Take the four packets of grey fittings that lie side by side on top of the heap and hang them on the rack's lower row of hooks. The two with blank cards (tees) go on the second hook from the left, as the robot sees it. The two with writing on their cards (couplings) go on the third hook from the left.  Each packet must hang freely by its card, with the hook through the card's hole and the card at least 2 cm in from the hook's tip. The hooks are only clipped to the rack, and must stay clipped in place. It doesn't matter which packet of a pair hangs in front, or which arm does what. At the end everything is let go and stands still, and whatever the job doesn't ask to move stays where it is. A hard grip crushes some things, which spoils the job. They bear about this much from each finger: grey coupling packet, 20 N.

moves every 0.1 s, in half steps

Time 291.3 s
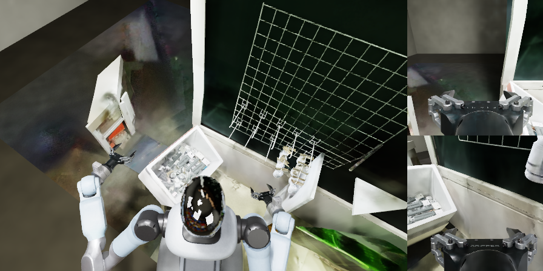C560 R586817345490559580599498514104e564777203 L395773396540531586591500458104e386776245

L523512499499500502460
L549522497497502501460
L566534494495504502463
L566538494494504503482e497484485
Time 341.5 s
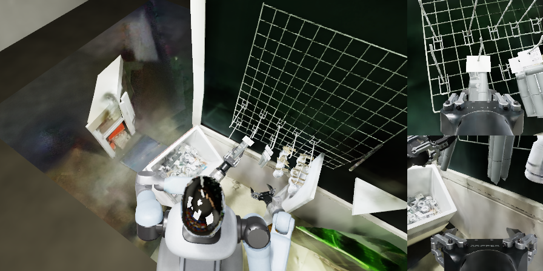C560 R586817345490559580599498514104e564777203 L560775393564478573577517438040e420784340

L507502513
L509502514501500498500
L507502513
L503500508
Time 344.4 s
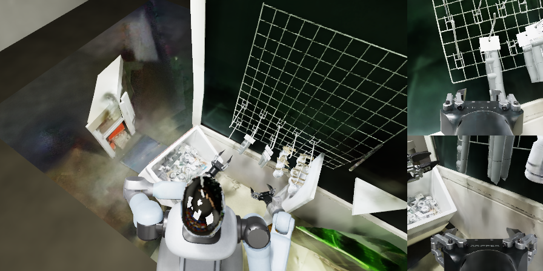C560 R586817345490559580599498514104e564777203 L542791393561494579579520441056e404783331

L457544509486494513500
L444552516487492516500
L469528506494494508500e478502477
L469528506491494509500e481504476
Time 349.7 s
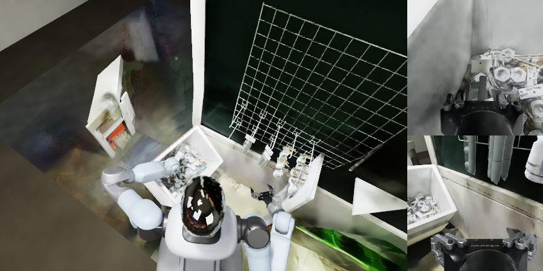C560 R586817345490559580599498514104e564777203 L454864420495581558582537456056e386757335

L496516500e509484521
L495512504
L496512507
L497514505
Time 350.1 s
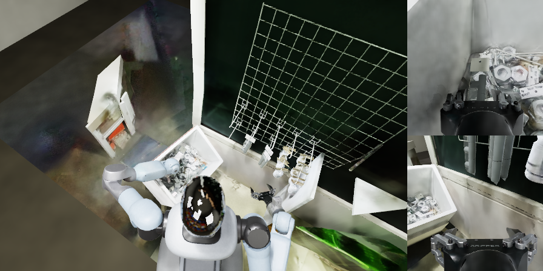C560 R586817345490559580599498514104e564777203 L453866421495581558582537456056e387756337

L495516504
L495516502e510492515
L496516500e509490516
L494512506
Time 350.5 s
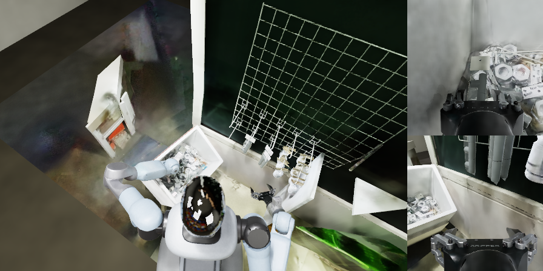C560 R586817345490559580599498514104e564777203 L453869422495581558582537456056e389755339

L497514505
L495516504
L496516503
L496510498
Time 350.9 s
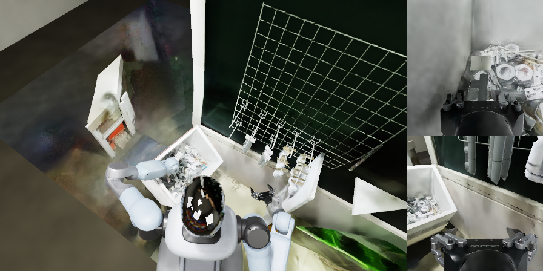C560 R586817345490559580599498514104e564777203 L452871423495581558582537456056e390756340

L499506497
L500504496
L500504496
L499504497
L499502497
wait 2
L499502497497500501494
L499502497497500501494
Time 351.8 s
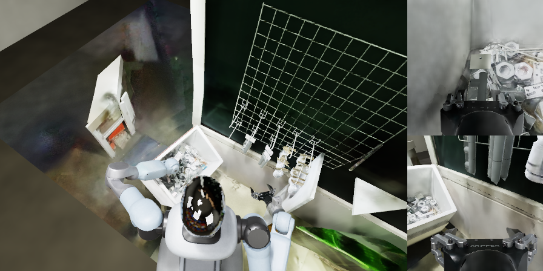C560 R586817345490559580599498514104e564777203 L452872422494582557582537455053e390756340

L502498501500500500487
L501498503500500500487
L501498503500500500487
L501498503500500500487
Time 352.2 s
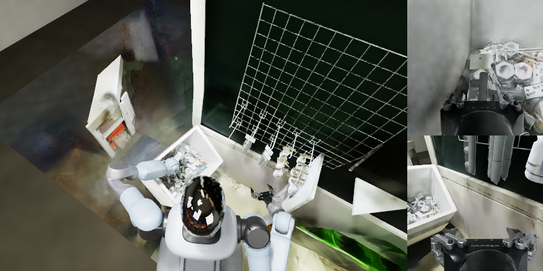C560 R586817345490559580599498514104e564777203 L452872422494582557582537455043e390756340

L502498501500500500494
L500500500500500500494
L500500500500500500494
L500500500500500500504
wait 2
L511482492503502499500
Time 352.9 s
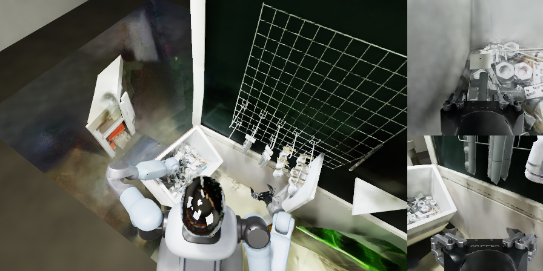C560 R586817345490559580599498514104e564777203 L452871422494582558582537456043e390756340

L522462484
L551442473510508494500
L571430468517512489500
L582432455519514485500
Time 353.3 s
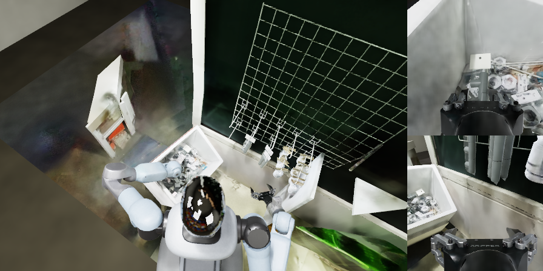C560 R586817345490559580599498514104e564777203 L463859418502576565581537454043e387754338

L586438453521516486500
L585444450522516484500
L585444450520516483500e493526478
L583442451521514482500e494532477
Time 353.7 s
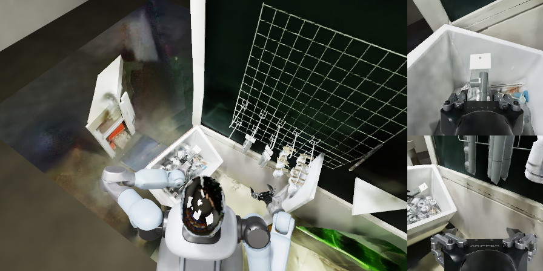C560 R586817345490559580599498514104e564777203 L481845410518562576579536451043e386757335

L582438455524512481500
L581438454524514481500
L582438453525514479500
L577438453525512479500e510538485
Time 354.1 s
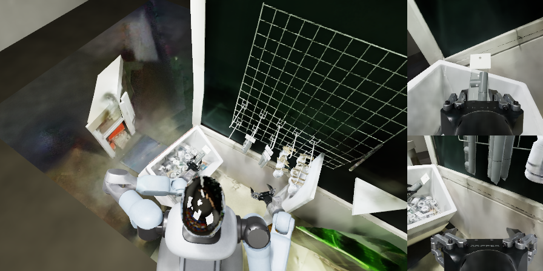C560 R586817345490559580599498514104e564777203 L498830403533543584580535451043e388762334

L577438453524514481500e515542485
L573432457523512478500
L572428459526510477500
L570428458525510479500
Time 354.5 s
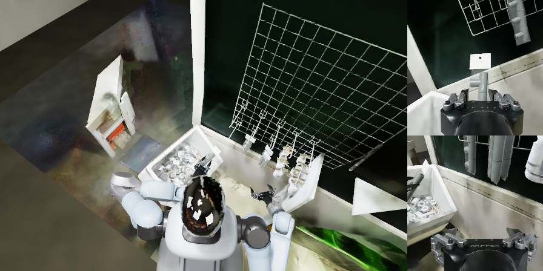C560 R586817345490559580599498514104e564777203 L514814394546519587581532450043e392769333

L568430457523510478500
L564424461525508479500e532546490
L562426460524506481500e535552485
L556424466522504480500
